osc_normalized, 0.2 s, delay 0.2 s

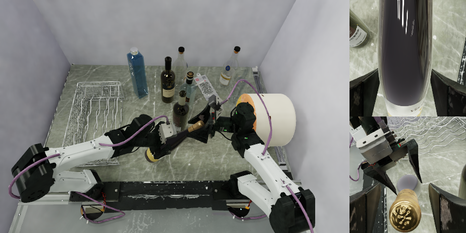R 183 -87 246, 13 99 -3, 95 -13 -27, 65. L 166 -2 126, 22 -80 -56, -97 -25 -2, 68. Camera -189 1 931, 52 -4 -85, -1 -100 4

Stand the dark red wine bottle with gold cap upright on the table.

[0.000, 0.000, -0.001, 0.002, 0.001, -0.005, 1.00, -0.003, 0.000, 0.002, 0.004, -0.002, -0.004, 0.39]
